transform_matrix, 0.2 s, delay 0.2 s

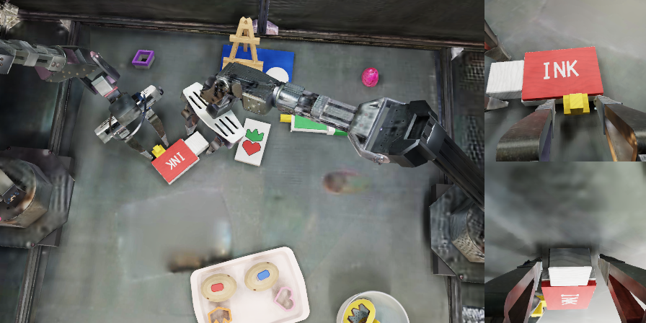R 153 116 16, -26 26 -93, -69 -72 0, 51. L 126 206 29, -57 -59 -57, -71 71 -2, 36. Camera -149 16 1015, 25 1 -97, 7 -100 1
right matrix: 0.670 -0.694 -0.263 0.153 -0.645 -0.720 0.256 0.116 -0.367 -0.002 -0.930 0.016; gripper: 0.051
left matrix: -0.418 -0.706 -0.571 0.126 -0.389 0.707 -0.590 0.206 0.821 -0.024 -0.571 0.029; gripper: 0.036

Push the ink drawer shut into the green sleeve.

right matrix: 0.625 -0.740 -0.247 0.181 -0.690 -0.672 0.269 0.087 -0.365 0.002 -0.931 0.063; gripper: 0.052
left matrix: -0.407 -0.711 -0.574 0.152 -0.410 0.703 -0.581 0.232 0.816 -0.001 -0.577 0.071
